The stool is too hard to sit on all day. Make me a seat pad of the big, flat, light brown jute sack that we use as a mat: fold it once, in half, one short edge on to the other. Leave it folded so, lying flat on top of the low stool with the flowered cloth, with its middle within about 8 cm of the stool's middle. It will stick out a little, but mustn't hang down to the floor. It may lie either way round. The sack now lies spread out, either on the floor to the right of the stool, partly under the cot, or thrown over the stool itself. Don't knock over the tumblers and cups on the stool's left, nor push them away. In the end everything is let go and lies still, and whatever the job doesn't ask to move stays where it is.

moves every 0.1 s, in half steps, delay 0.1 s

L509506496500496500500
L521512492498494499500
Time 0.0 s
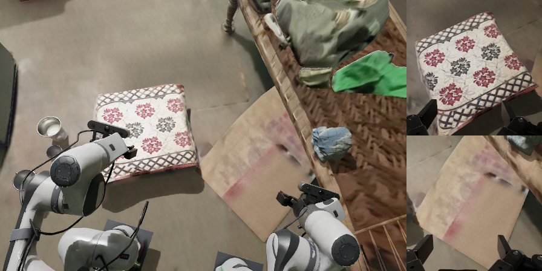C569 R609725276511589544596503471088e553675137 L449721320512587547597501475088e426676170

L545528482495486497500
L568538474495480495500
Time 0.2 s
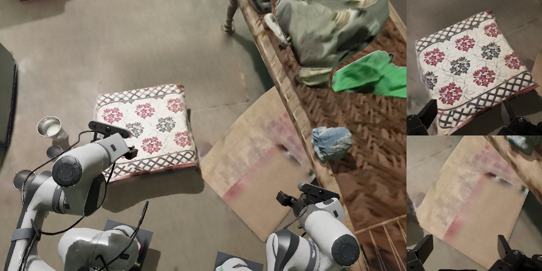C569 R609725276511589544596503471088e553675137 L450722320511588547597501477088e427676170

L599558461492470494492
L622570453492464492492
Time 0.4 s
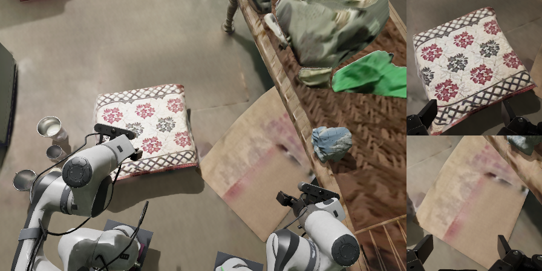C569 R609725276511589544596503471088e553675137 L458727316508589544599499485083e429676170

L637580447491458490489
L643584446491456490500
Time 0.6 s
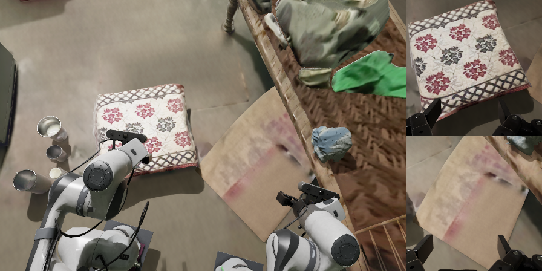C569 R609725276511589544596503471088e553675137 L469734312505591542600497495078e430676169

L645586447491454488491
L648588449489454489495
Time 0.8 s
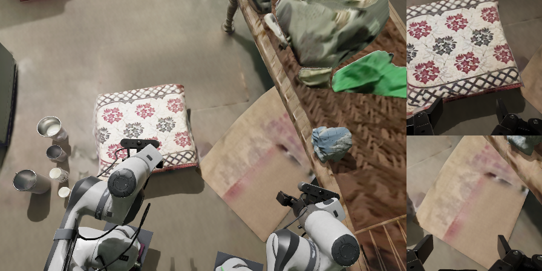C569 R609725276511589544596503471088e553675137 L479740307502592540600495506073e431675170

L650590450489454489491
L652590450487454489500
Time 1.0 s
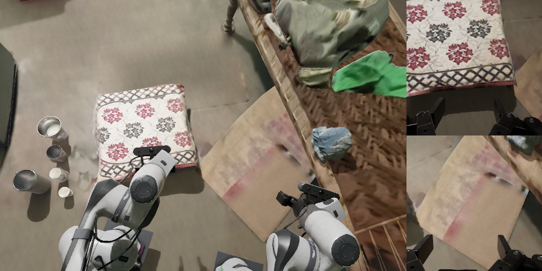C569 R609725276511589544596503471088e553675137 L489747303499592538598494518068e434672173

L657588450484454488491
L661590451484454486495
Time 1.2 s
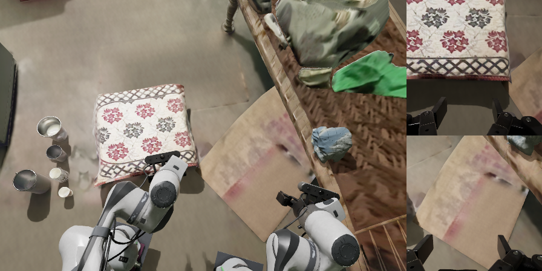C569 R609725276511589544596503471088e553675137 L499754299497593535595492529063e438668176

L662594455484452486491
L659600460482450486495
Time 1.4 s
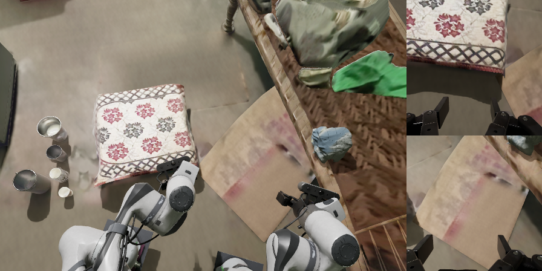C569 R609725276511589544596503471088e553675137 L507759295496594533593491537061e442665180

L655606467482452486492
L653610470480454487495
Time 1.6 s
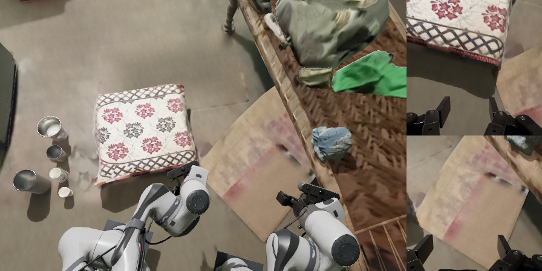C569 R609725276511589544596503471088e553675137 L519769291493595529586490550054e452660189

L652618472483464490500
L643614477484474494500
